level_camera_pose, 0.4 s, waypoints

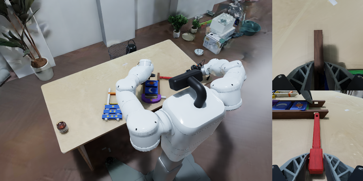R 354 1076 975, -85 52 6, 8 1 100, 22. L 66 1073 969, 4 89 46, 100 0 -8, 16. Camera 1099, 0 78 62, 100 0 0
R588769494415552506508501600022 L516768492504589546600500492016

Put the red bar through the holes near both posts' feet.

R586769494415552506507501600000 L516768492504589546600500492000
